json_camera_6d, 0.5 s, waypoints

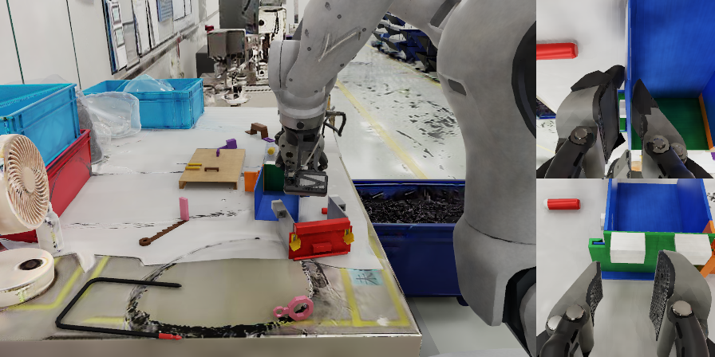R 58 -43 988, -12 67 -73, -99 -6 11, 34. L 60 18 873, 3 78 62, -99 -4 11, 3. Camera 400, 0 -93 -38
{"right": {"position": [0.058, -0.043, 0.988], "rotation": [-0.031, -0.741, -0.671, -0.992, -0.057, 0.109], "gripper": 0.034}, "left": {"position": [0.060, 0.018, 0.873], "rotation": [-0.113, 0.620, -0.776, -0.993, -0.043, 0.110], "gripper": 0.003}}

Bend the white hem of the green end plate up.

{"right": {"position": [0.056, -0.028, 0.971], "rotation": [-0.043, -0.749, -0.661, -0.994, -0.037, 0.106], "gripper": 0.035}, "left": {"position": [0.060, 0.018, 0.873], "rotation": [-0.112, 0.620, -0.777, -0.993, -0.044, 0.108], "gripper": 0.000}}
